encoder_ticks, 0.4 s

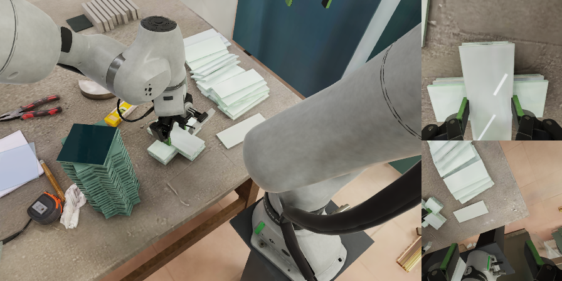R joints -13 -25 -30 -134 -5 107 -11, 299 -587 322, 2 15 -99, -44 -89 -15, 91. L joints -26 41 -32 -105 30 137 90, 356 -228 35, -1 0 -100, -30 95 0, 61. Camera -122 -1 710, 48 -35 -80, -59 -81 1
1895,1766,1704,524,1995,3269,1920,91,1750,2514,1681,856,2392,3605,3066,61

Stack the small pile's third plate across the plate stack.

1895,1766,1704,524,1995,3269,1920,91,1747,2516,1682,863,2393,3597,3065,83
